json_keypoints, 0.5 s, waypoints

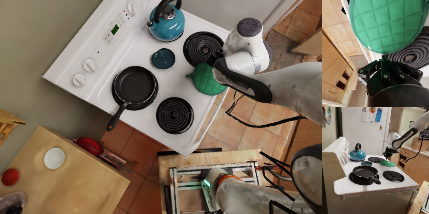R 607 -60 37, 19 -20 -96, 69 72 -1, 0. Camera 225 300 749, 22 -2 -97, -6 -100 1
{"arm": {"points": [584.5, -36.0, 152.4, 600.1, -66.8, 37.0, 614.0, -52.4, 36.8]}}

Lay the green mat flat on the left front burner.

{"arm": {"points": [570.5, -27.5, 135.1, 594.7, -66.2, 23.6, 609.1, -52.1, 23.7]}}
